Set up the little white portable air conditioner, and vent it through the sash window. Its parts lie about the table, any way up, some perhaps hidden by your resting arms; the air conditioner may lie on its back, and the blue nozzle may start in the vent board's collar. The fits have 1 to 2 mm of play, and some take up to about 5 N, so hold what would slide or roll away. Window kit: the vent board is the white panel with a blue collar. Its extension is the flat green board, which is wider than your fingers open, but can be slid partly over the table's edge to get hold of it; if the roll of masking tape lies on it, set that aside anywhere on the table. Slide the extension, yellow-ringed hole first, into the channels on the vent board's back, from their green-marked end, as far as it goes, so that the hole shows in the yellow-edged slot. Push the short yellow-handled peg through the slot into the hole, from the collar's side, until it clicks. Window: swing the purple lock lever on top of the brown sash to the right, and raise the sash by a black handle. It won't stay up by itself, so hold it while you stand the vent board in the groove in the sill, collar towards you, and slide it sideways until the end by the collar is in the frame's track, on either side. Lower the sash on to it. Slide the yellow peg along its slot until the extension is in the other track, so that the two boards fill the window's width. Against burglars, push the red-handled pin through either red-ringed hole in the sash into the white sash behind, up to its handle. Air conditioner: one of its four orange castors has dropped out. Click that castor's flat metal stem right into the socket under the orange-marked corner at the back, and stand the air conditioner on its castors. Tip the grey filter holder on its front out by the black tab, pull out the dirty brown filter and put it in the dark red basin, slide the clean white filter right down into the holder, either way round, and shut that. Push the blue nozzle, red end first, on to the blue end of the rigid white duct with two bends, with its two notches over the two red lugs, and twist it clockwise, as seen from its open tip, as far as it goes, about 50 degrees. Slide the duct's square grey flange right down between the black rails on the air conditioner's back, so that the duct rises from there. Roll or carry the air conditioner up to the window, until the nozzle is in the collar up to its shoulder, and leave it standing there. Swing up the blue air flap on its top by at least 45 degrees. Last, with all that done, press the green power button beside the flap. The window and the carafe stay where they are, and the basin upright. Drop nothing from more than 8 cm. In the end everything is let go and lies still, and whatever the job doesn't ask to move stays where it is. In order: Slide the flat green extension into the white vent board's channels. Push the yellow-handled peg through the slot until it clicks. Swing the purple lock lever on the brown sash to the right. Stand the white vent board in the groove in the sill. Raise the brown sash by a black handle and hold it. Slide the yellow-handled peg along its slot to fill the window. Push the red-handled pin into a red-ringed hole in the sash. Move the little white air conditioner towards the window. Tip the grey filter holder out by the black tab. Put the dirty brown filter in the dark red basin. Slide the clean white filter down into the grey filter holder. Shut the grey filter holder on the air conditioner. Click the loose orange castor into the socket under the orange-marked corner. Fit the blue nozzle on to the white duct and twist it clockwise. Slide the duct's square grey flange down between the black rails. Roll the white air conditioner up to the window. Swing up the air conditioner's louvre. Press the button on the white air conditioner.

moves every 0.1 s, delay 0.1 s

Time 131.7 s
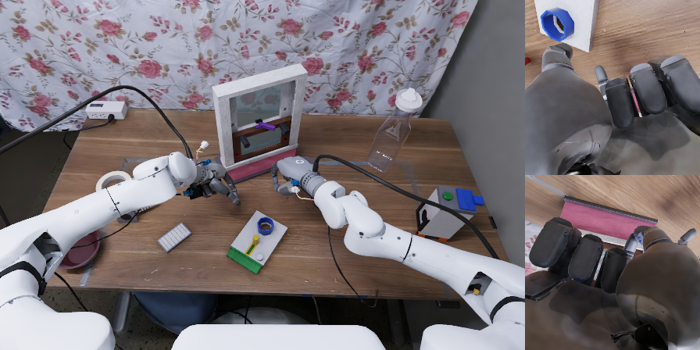C554 R512704388466593514501516401000e611651291 L484713382541581458480553582040e396640306

R493515480498492487500 L501495505513505508500
R490509484498493492500 L503495502509504505500
R488509483498492492500 L503495501508505505500
R490514480498491488500 L501494505513506508500
R490510484499493492500 L502495502509504505500
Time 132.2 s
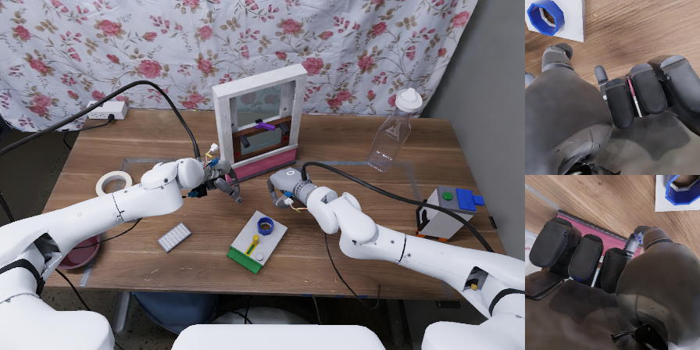C554 R512713380483598507513509401000e610649294 L485710384528592472482534592040e395639306

R489510483498493492500 L503497499508505505500
R491515480498491487500 L501495504513506508500
R489510484498493491500 L502496502509504506500
R492501494500496498500 L503498500508504506500
R496495503 L502495505512506508500
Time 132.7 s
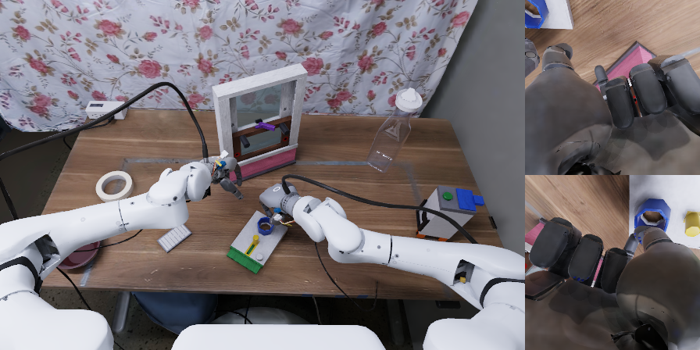C554 R509720371499600500524500403000e606649298 L486707387517598488487515598040e395638307

R496496502 L506492504515508509500
R496495502 L505494503515508509500
R496495502 L505496502514507509500
R496496501 L504496503514507510500
R497497500 L504496503515507510500
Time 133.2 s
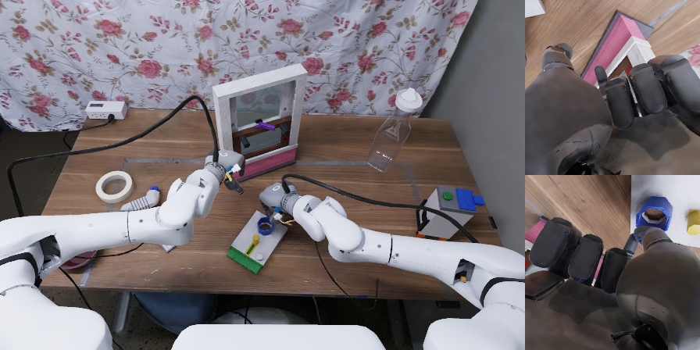C554 R509720371499600501525501403000e606649298 L487702391501599514498486599040e396637308

R498498500 L504496503515508509500e502503501
L503497502514508509500
L502498503514507510500
L501499504514506510500
L502498505514506510500
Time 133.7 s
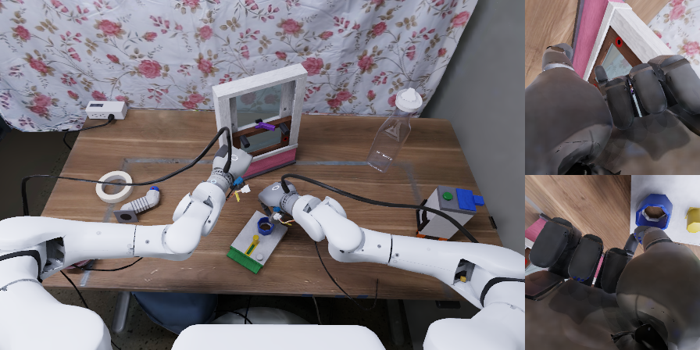C554 R508719371499600501525502403000e606649299 L489697394489590542515459590040e398637309

L501498505514507510500
L501497506515507510500e501507498
L500497506515507510500e501509496
L500501505513506509500
L501500506514506510500
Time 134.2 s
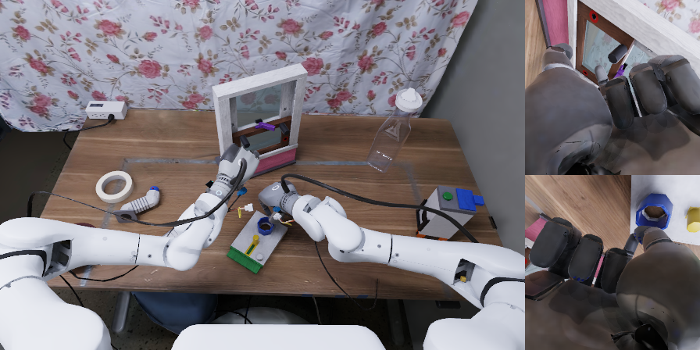C554 R508719371499600502525502403000e606649299 L491693398483572568534440572040e399639310

L502498506515507510500
L501498507515507510500
L499497508515506510500
L499500505508503506500e500508496
L499500504507503505500e499508495
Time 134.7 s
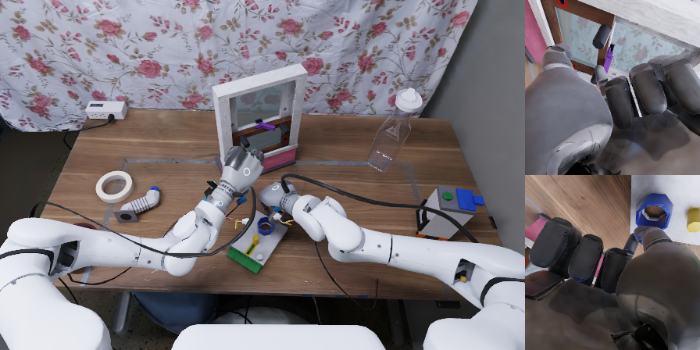C554 R508719371499600502525502403000e606649299 L493690401482548586552431550040e401641311

L499497505509504505500
L498498506510503506500
L500498505509503506500
L501499504509504506500
L500498505509504506500
